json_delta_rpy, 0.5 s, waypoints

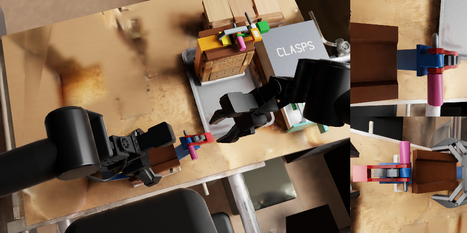R 311 -210 114, -4 61 -79, 100 7 0, 42. L 298 -29 66, 2 -41 -91, -100 -7 1, 101. Camera 118 -40 932, 30 -8 -95, -27 -96 0

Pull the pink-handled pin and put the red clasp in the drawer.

{"right": {"position": {"x": -2.0, "y": 15.1, "z": 16.0}, "rotation": {"roll": -13.2, "pitch": -1.0, "yaw": 0.4}}, "left": {"position": {"x": -0.7, "y": 15.8, "z": 45.0}, "rotation": {"roll": -1.7, "pitch": 3.7, "yaw": 5.0}, "grip": 0.85}}
